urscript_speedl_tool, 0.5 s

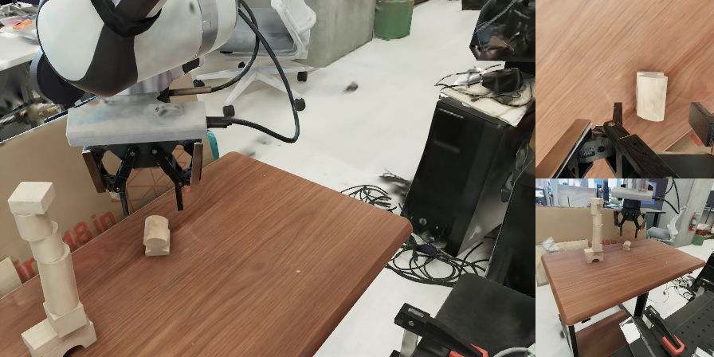R -148 413 560, 1 100 0, -99 1 -14, 64. Camera 481, 0 55 83, 100 0 0

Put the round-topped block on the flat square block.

speedl(in_tool([0.000, 0.002, 0.051, 0.00, 0.00, 0.00]), a=5)
rq_move(70)
